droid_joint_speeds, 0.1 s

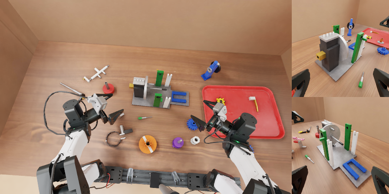R joints -16 71 20 26 -65 -22, 298 -176 169, 61 77 -17, 78 -62 -1, 95. L joints 21 75 22 22 71 25, 301 202 164, 62 -77 -16, -77 -64 9, 95. Camera 36 57 868, 40 1 -92, 7 -100 2

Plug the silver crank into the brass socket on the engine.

[0.00, 0.01, -0.01, 0.01, 0.00, 0.00, 0.00, -0.07, 0.24, 0.43, -0.96, 0.17, 0.68, 0.00]
